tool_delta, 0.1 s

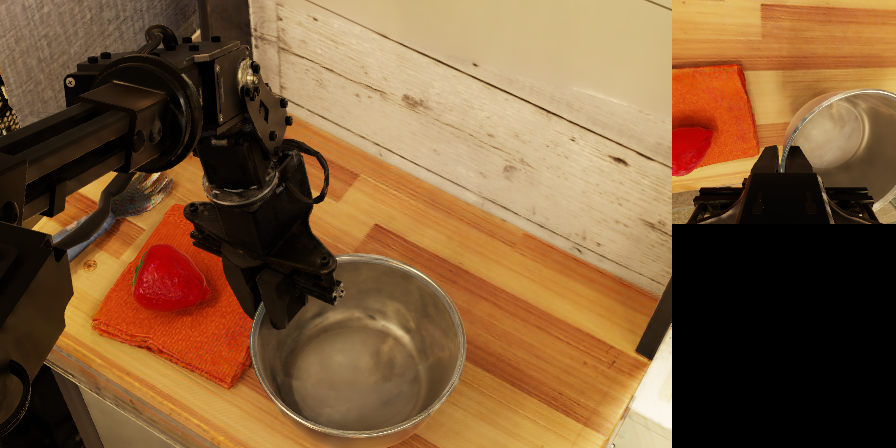R -34 533 324, 15 98 -14, 82 -20 -53, 4. Camera 607, 0 82 58, 100 0 0

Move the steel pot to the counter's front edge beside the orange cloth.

R494499500501504498496
